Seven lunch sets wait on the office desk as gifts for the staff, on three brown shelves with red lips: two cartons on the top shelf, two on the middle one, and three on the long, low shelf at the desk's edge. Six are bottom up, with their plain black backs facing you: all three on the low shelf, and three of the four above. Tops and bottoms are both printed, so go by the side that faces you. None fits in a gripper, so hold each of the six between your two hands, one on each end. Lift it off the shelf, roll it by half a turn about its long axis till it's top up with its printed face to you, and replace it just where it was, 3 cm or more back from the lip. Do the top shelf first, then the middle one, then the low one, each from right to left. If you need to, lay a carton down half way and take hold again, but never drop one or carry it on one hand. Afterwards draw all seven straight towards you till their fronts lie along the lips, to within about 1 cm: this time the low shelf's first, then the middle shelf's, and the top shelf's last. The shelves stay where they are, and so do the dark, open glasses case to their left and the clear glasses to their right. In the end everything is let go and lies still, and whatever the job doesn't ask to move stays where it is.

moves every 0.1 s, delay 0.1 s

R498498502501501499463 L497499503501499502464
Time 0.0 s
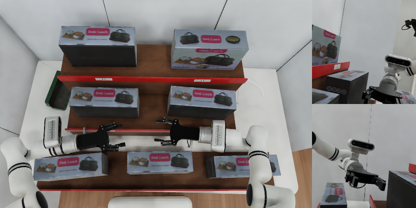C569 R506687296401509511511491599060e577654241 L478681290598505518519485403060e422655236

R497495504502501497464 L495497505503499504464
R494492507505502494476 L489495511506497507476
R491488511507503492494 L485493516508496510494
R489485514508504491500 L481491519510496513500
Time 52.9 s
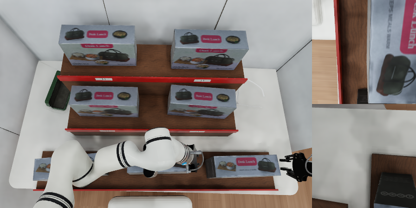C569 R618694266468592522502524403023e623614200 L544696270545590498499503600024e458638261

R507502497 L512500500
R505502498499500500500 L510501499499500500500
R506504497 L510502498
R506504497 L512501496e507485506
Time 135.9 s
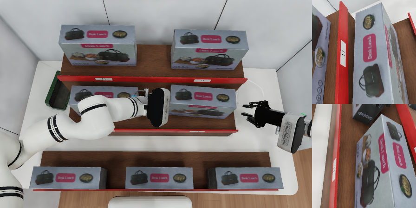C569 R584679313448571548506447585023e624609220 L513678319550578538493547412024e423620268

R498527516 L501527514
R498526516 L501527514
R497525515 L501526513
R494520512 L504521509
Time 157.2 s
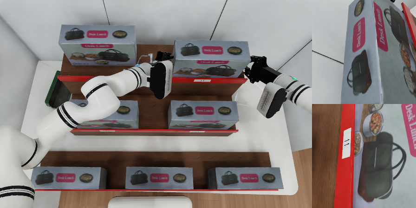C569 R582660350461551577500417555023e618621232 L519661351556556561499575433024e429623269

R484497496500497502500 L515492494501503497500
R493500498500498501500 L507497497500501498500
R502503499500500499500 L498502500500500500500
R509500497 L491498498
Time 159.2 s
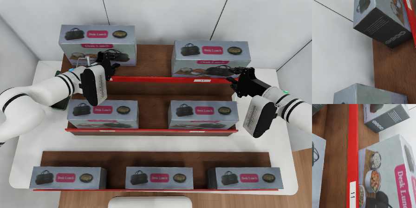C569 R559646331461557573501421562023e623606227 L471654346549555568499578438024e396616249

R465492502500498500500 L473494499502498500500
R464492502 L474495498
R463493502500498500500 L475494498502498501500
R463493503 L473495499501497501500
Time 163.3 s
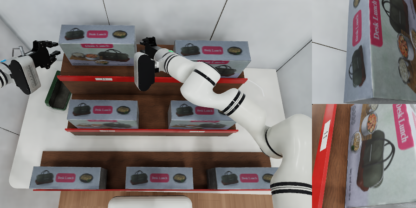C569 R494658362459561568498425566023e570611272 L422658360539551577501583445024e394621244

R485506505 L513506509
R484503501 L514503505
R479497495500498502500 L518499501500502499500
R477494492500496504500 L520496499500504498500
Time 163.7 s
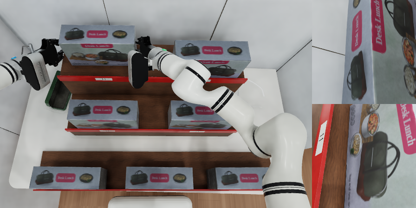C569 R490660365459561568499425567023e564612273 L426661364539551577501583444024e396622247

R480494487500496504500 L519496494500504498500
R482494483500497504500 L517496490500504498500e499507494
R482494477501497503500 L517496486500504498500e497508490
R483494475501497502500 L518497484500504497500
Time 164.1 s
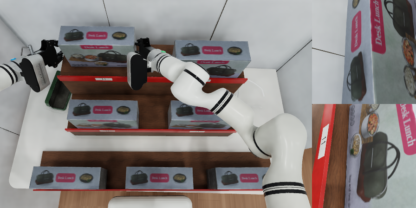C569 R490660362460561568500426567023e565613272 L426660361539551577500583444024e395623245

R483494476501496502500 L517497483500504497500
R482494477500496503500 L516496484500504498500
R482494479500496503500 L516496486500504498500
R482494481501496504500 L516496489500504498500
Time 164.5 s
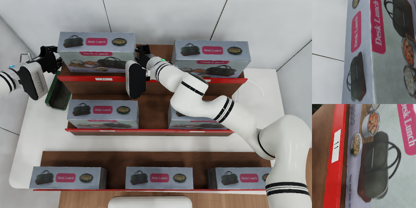C569 R490660356461562568500426567023e568614272 L427661356540551576500583444024e393625240

R482494483501496504500 L516496490500504498500
R482494484500496503500e501498500 L516496491500503497500
R482493484500496503500 L516496491500503497500
R482493484500495503500 L516496492500504498500
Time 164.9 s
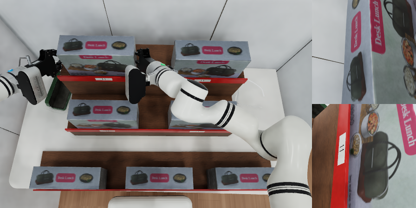C569 R490661353461561569501426567023e570615272 L427661353541551576500583444024e392625237

R482494484501495503500 L515496492500504498500
R482493486501496503500 L516496493500503498500
R482493488500496503500 L516496495500503498500
R481494490500496504500 L515496497500503498500
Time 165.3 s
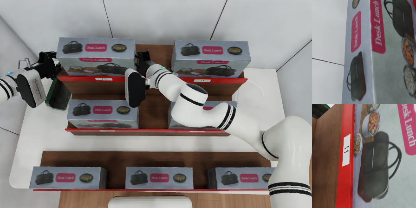C569 R490661351461561569500425567023e570615272 L427661351541551576500583444024e391625236

R481494490500495504500 L515497497500503498500
R481493490500495503500 L515497497500503498500
R481493490500496504500 L515496498500503498500
R481493490500496504500 L515496498500504498500
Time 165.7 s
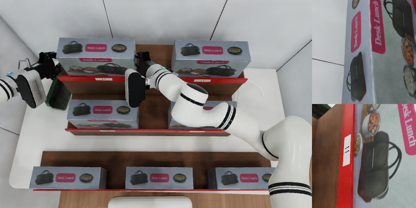C569 R490661351461562569500426567023e570614272 L427661351541551576500583444024e391625235

R481494490501495503500 L515496498500504498500
R481494490501495503500 L515496498500503497500
R481493491500496504500 L515496498500503497500
R491498495500498502500 L506500499500501499500
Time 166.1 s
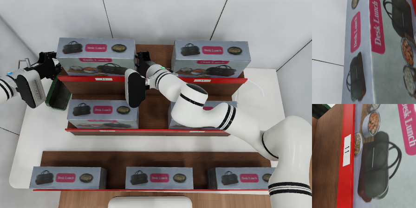C569 R490661351461561569500426567023e571614272 L427661351541551576499583445024e391625235

R501502499500500500500 L497503500500500500500
R508498497 L490500497
R514495495 L484497494
R514487493 L487489491
R511480491 L493482487
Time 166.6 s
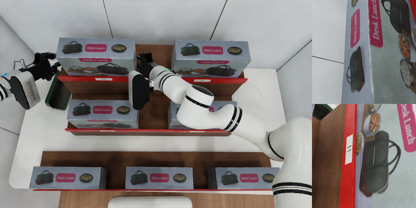C569 R493659349460561568500426567023e574614271 L423660350542551575499583445024e390625234

R506473487 L495477484
R507471486 L493475482
R504481493 L495485489
R502494499 L497496497
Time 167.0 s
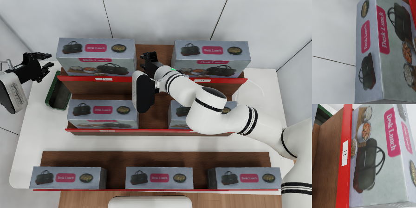C569 R495649344460561568500426567023e578609271 L421651344542550576500583445024e386620230

hold
hold
R501487493500500500536 L499490492499499500536
R502475486500500500536 L498478484499499500536
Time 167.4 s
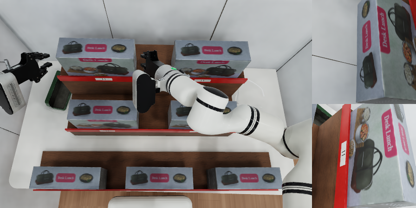C569 R496648342461562568500426567035e578606271 L421649342542551575500583444036e385618227

R500468485501500501523 L497473482501500501523
R501470485500500500506 L499474481500500501506
R500470484 L501475481
R499469484 L501473481
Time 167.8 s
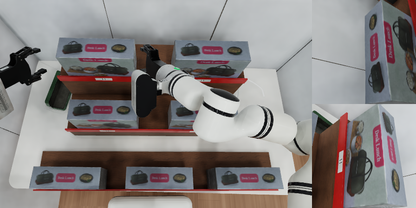C569 R496637336460562568501426567058e578600272 L420639336541551576500583444059e383613222

R498470484 L501474481
R498470484 L501474481e498490489
R499482491 L501486489e499498495
R500494498 L500498497
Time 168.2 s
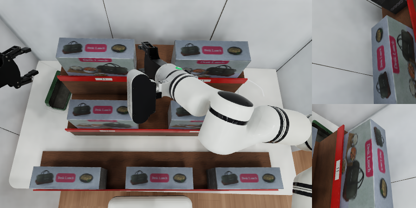C569 R495625330460562568501426567058e577593272 L421628329541551576500583444059e381607218

L499502499
hold
hold
hold
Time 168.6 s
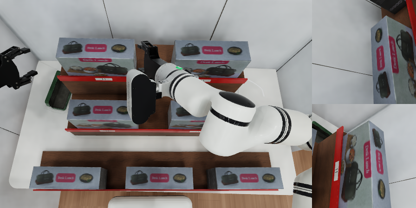C569 R495624330460561568501426567058e577592271 L421628328541551576500583444059e381607218

hold
hold
hold
hold
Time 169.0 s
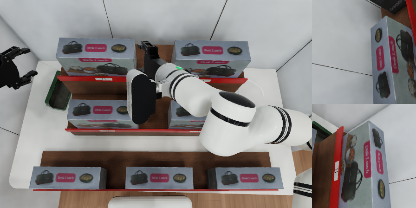C569 R495624330460561568500426567058e577592271 L421628328541551576500583444059e381607218

hold
hold
hold
hold
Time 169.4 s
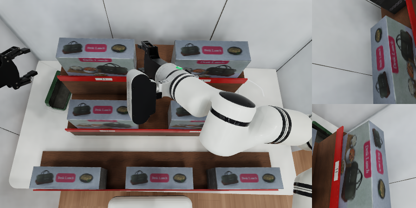C569 R495624330460561568500426567058e577592271 L421628328541551576500583444059e381607218

hold
hold
hold
hold
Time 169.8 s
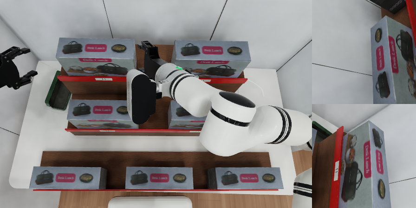C569 R495624330460561568500426567058e577592271 L421628328541551576500583444059e381607218

done
